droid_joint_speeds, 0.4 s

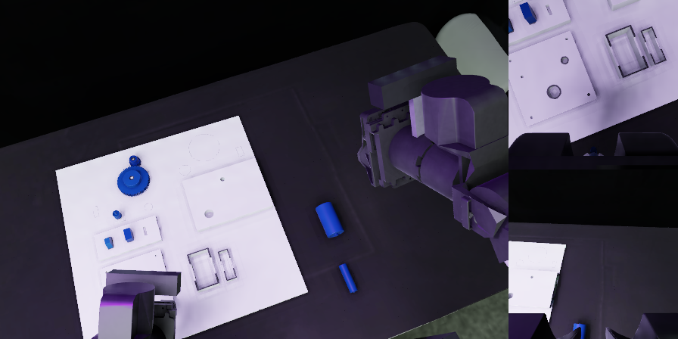R joints 0 72 73 -41 0 0, 340 -248 230, 76 1 -65, 0 -100 0, 28. L joints -26 77 50 -40 0 0, 233 138 64, 34 -17 -92, -43 -90 0, 9. Camera 157 10 761, 39 -16 -91, -40 -92 -1

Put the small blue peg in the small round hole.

[0.00, 0.00, 0.00, 0.00, 0.00, 0.00, 0.62, 0.17, 0.77, 0.74, 0.07, -0.03, -0.04, 1.00]
